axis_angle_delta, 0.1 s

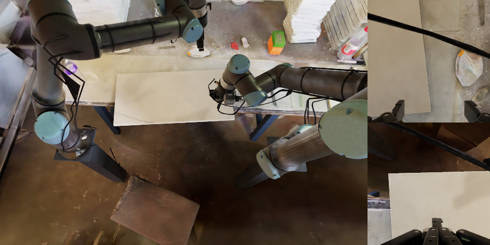R 238 -178 66, 8 9 -99, -7 99 9, 0. L 464 -81 205, 0 -18 -98, 100 -1 0, 88. Camera -311 -25 1015, 41 1 -91, 4 -100 1

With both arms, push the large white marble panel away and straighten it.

right position: -9.5 -0.4 -0.7; rotation: -0.76 0.62 0.22 6.9; gripper: 0.1
left position: 0.0 0.0 0.0
